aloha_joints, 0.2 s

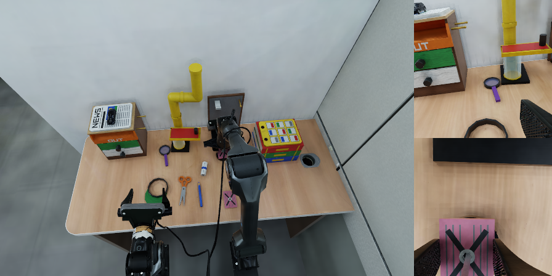R joints 2 112 -76 0 50 3, 400 -120 45, 16 1 -99, 5 -100 0, 47. L joints -1 0 -1 4 20 3, 181 159 160, 97 3 -24, -1 -99 -12, 99. Camera -118 -34 916, 55 -2 -83, -7 -100 -2
[-0.020, 0.003, -0.010, 0.066, 0.347, 0.059, 1.00, 0.034, 1.961, -1.326, -0.005, 0.874, 0.048, 0.48]

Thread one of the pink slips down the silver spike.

[-0.020, 0.003, -0.010, 0.066, 0.347, 0.059, 1.00, 0.033, 1.974, -1.309, -0.003, 0.838, 0.047, 0.42]
